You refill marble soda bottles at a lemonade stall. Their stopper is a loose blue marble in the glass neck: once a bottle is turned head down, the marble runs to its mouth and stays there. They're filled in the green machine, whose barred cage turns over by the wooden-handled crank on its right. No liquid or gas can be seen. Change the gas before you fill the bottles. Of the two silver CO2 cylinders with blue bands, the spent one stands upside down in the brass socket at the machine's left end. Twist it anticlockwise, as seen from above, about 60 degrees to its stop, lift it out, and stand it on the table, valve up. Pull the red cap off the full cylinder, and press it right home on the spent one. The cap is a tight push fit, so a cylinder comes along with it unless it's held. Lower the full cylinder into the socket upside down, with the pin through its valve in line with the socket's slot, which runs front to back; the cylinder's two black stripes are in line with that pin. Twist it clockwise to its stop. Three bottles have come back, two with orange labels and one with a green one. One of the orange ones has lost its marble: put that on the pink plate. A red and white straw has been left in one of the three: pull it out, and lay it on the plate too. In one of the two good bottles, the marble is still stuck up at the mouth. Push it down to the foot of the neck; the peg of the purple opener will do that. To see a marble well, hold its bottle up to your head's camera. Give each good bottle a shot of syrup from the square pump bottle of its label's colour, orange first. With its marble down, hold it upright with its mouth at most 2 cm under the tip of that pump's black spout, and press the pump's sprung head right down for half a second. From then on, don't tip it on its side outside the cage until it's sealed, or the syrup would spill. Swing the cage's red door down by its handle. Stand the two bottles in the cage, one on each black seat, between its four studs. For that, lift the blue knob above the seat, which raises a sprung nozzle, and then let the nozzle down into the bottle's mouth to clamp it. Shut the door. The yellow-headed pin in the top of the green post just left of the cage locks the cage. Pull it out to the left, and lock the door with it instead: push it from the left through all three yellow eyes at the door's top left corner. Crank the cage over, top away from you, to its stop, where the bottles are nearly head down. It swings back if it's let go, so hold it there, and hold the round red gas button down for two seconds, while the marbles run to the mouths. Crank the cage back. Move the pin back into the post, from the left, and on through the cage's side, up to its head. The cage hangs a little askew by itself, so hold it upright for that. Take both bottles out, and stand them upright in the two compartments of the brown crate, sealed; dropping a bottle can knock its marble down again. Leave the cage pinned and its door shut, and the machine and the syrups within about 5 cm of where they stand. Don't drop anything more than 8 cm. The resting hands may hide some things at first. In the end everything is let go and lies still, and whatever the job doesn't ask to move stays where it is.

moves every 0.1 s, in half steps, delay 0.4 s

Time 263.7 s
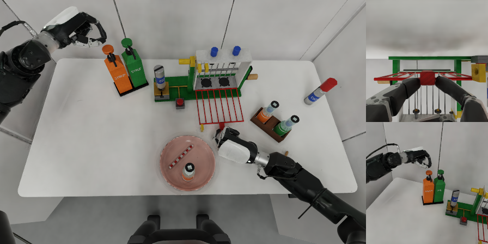C566 R543663319490532594400498490017e614626238 L444612372562577518513468594000e397590275

R501510496
R501506496
R501504498
hold
hold
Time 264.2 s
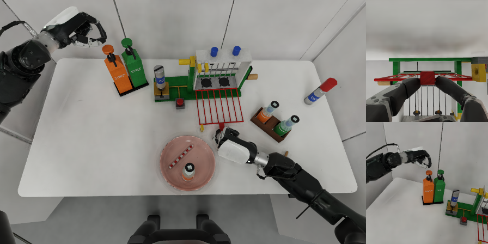C566 R544664319491533594400498491017e613627237 L444612372562577518513468594000e397590275

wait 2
R501500498500500500523
R500500500500500500523
R500500500500500500513
R497492503502500501505
R497492503
R497494501
R497494501
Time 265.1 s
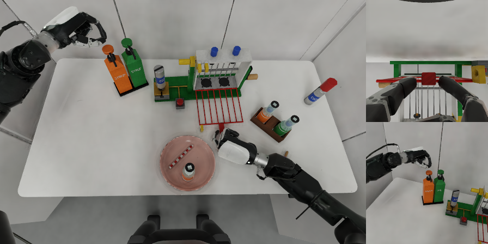C566 R544666319491534593400498491027e613627236 L444612372562577518513468594000e397590275

R500482487
R503472473
R504458453
R506450441
R504466457
R502486482e507498479
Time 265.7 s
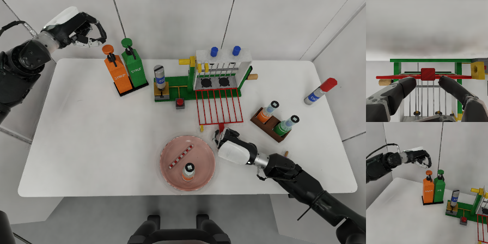C566 R544663318491534594400498491028e614626235 L444612372562577518513468594000e397590275

R503500497e498506489
hold
hold
hold
hold
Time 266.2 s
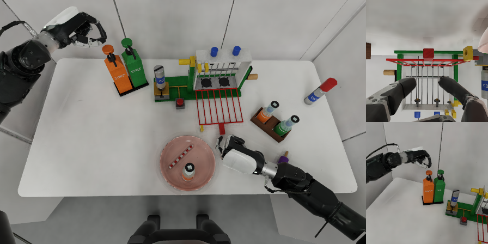C566 R545656309491534594400499491028e619621229 L444612372562577518513468594000e397590275

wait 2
R517500512504516499531
R534498524509532499531
R542498527508538501515
R540498524508538501505
R540498524509540499500
R541496522510540501500e462544464
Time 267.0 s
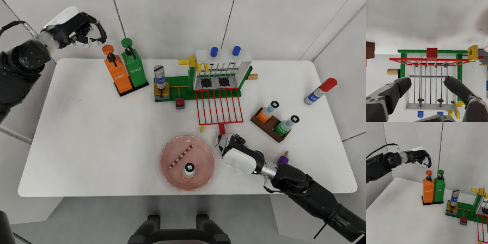C566 R547656311498532595400500498049e618623228 L444612372562577518513468594000e397590275

R542496521509538503500e457546464
R546498520508540503500
R546502520506542500500
R544500519506540500500
R543504517506538500500
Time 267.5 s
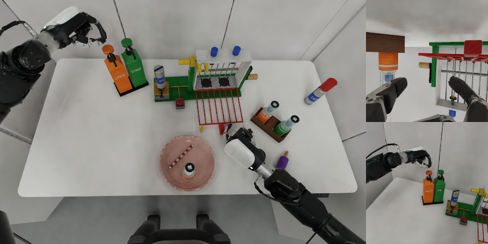C566 R559655318533523592406500534056e612631221 L444612372562577518513468594000e397590275

R543506517506538500500
R526508509504526501500e461526495
R520508511502514501500
R523508514500510500500
R526508515500510500500
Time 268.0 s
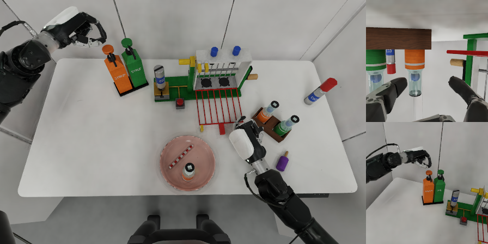C566 R569655322560517578420499561056e603639218 L444612372562577518513468594000e397590275

R520504515502508501500
R516502514503506499500
R515502512
R515500512500506500500
R515500512502506501500
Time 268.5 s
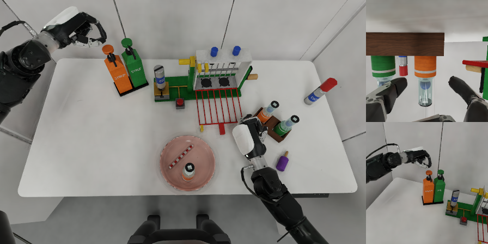C566 R574657325568516571428499569056e598642218 L444612372562577518513468594000e397590275

R513500511
R508502507
R505498504
R501498503
hold
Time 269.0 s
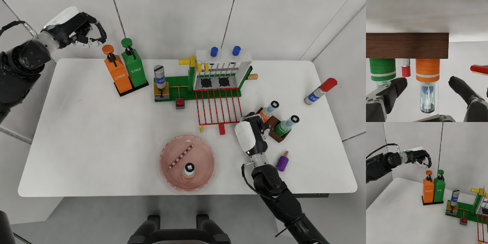C566 R577658327571515569431499572056e598642220 L444612372562577518513468594000e397590275

hold
R501498503
hold
hold
hold
hold
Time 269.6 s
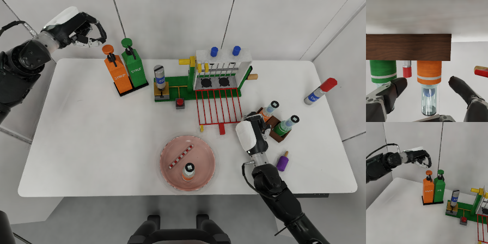C566 R578658327572515568431499573056e597642220 L444612372562577518513468594000e397590275

R511502510
R521504520
R524504521
R523500519
R518500515
R516500514
R511500510e493504502
R511500510e491506501
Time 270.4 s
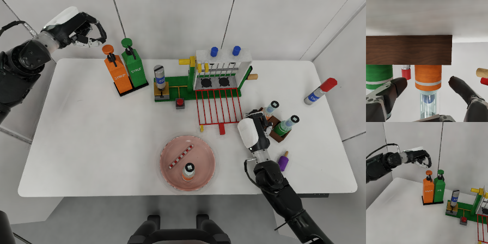C566 R581659330572516568432498573056e598642222 L444612372562577518513468594000e397590275

R514502509
R512508508
R508504507
R505500504
hold
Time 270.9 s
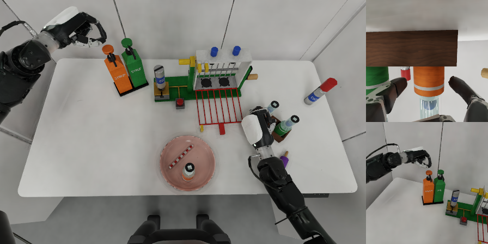C566 R584658333572515568432497573056e598642224 L444612372562577518513468594000e397590275

hold
hold
R500500500498500499460
R500500500498500499460
R500502500500500500465
R500500500500500500465
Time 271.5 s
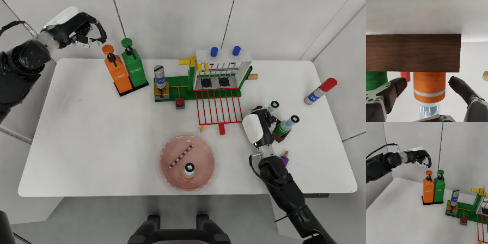C566 R586659334572515568432498573056e598642224 L444612372562577518513468594000e397590275

R500500500500502500465
hold
hold
hold
hold
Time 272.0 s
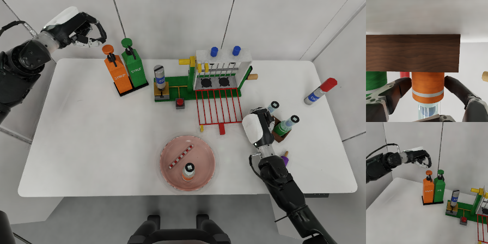C566 R585659334572515568432498573040e598642225 L444612372562577518513468594000e397590275

R500478500
R500458500
R486428504503496499490
R477406507504492499490
R451424513506486500490
R433448517506482500490
R423472516502480501490
R446484509502486501490
R444482510504486501490
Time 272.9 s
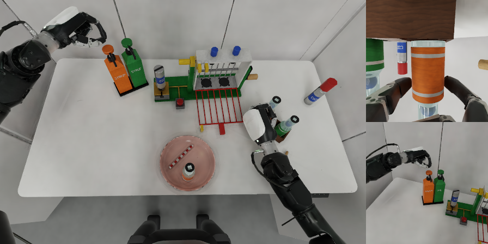C566 R582649334570517569430500571040e601640226 L444612372562577518513468594000e397590275

R433484511504484501490e496496530
R419480514504480501490e495494539
R441480512504484501490
R444484510504486501490
R433486511502484501490
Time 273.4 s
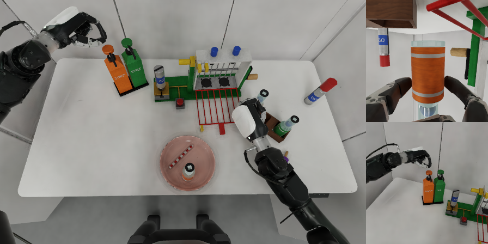C566 R569645337562516577422500563040e600639231 L444612372562577518513468594000e397590275

R418488512502480501490
R440488509502484501490
R442490510502484501490
R433492511502484501490
R420492511502482501490
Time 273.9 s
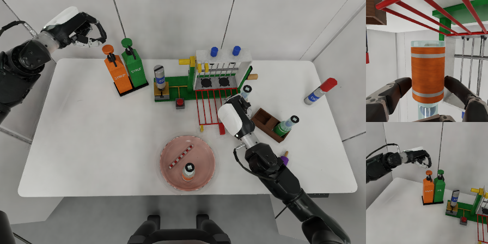C566 R554643339552516584415500552040e598639237 L444612372562577518513468594000e397590275

R440490507503486503490e488494534
R440490507504484501490e490490535
R433490511502482501490
R423490514502482501490
R440488507504486501490
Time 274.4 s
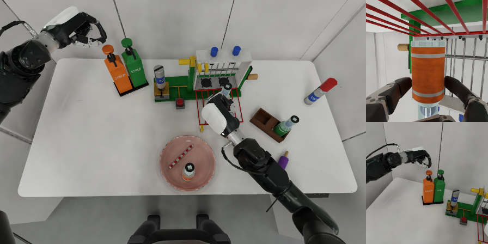C566 R537643341539517591408499539040e593639245 L444612372562577518513468594000e397590275

R439490506502486501490
R432494506502484501490
R419492508502480501490
R439490505501486503490
R440490507501486503490
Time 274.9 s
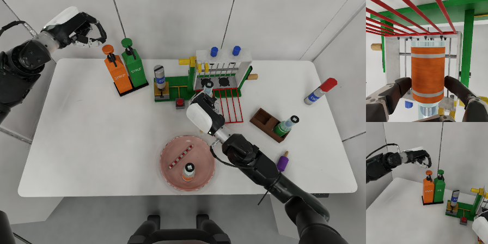C566 R525643343529516594404500529040e589639251 L444612372562577518513468594000e397590275

R432492508502484501490e472488539
R419492508502482501490e466486543
R439486505504486501490
R437488504503486503490
R430490506503484503490
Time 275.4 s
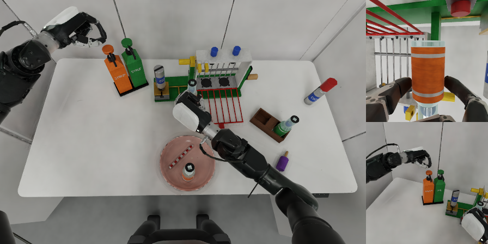C566 R511644344518517597402500518040e583638257 L444612372562577518513468594000e397590275

R418492506501482503490
R440486503503486503490
R437486504503488503490
R430490506503486503490
R418492506501482503490
